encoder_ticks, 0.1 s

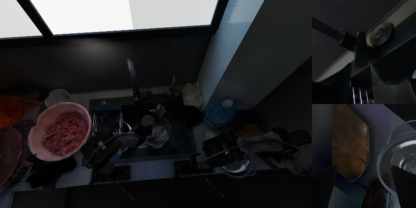R joints -84 87 75 -53 12 63, 30 -576 153, -17 -42 -89, -52 80 -28, 87. L joints -50 96 33 51 -44 37, 348 22 121, 98 -9 -15, -17 -69 -70, 31. Camera -99 -26 977, 47 -2 -88, -8 -100 -2
1087,3043,2902,1441,2183,2766,87,1484,3140,2419,2633,1550,2469,31

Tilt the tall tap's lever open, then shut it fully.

1087,3043,2902,1441,2183,2766,87,1496,3149,2432,2632,1564,2469,46
